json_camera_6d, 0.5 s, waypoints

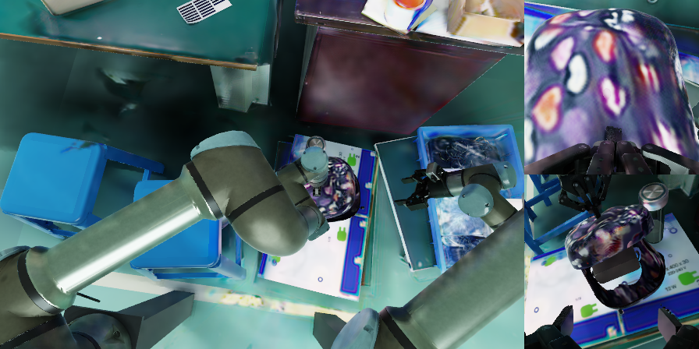R 465 59 1136, -59 18 78, 41 -77 49, 87. L 204 33 1239, 18 24 95, 2 -97 24, 1. Camera 1530, 1 -24 -97
{"right": {"position": [0.465, 0.059, 1.136], "rotation": [-0.692, -0.610, -0.386, 0.409, -0.772, 0.486], "gripper": 0.087}, "left": {"position": [0.204, 0.033, 1.239], "rotation": [-0.983, 0.020, 0.183, 0.025, -0.971, 0.236], "gripper": 0.001}}

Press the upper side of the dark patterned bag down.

{"right": {"position": [0.465, 0.059, 1.136], "rotation": [-0.692, -0.610, -0.386, 0.410, -0.772, 0.486], "gripper": 0.087}, "left": {"position": [0.295, 0.055, 1.282], "rotation": [-0.968, 0.037, 0.247, 0.025, -0.970, 0.241], "gripper": 0.000}}
